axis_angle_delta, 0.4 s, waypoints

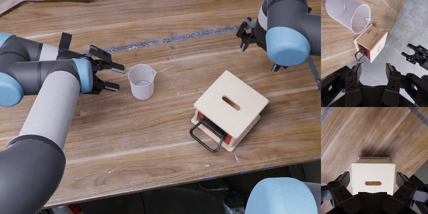R 512 -280 238, 0 0 -100, -79 -61 0, 85. L 548 84 196, -25 -90 -36, 38 -44 81, 47. Camera 14 71 1117, 42 -8 -90, -19 -98 0

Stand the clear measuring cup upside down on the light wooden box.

right position: 0.0 0.0 0.0
left position: 0.0 0.1 -0.1; rotation: -0.97 -0.06 0.25 17.6; gripper: 4.7
